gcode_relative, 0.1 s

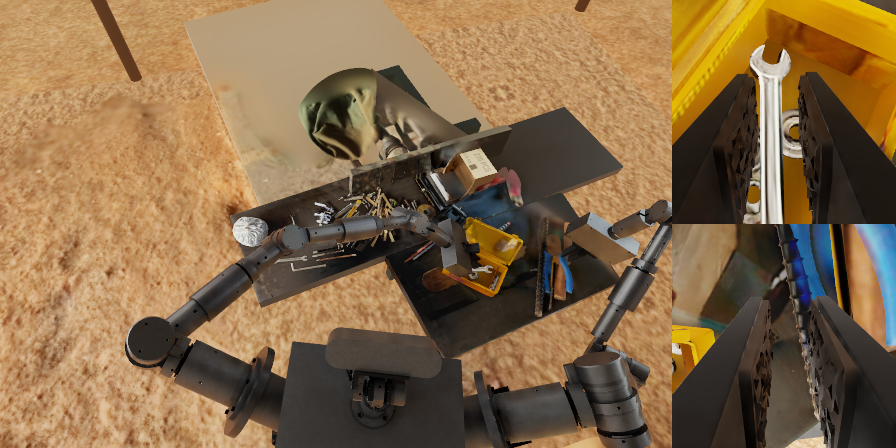R 485 -556 142, 11 24 -96, -39 -88 -27, 12. L 470 -309 69, 6 -69 -72, -99 -10 1, 15. Camera -171 41 1240, 53 6 -85, 11 -99 0

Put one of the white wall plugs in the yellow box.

T1 G91 G1 X0.0 Y0.0 Z0.0 A0.0 B0.0 C0.0 S12.2
T2 G91 G1 X-0.2 Y0.0 Z5.8 A0.0 B0.0 C0.0 S14.5
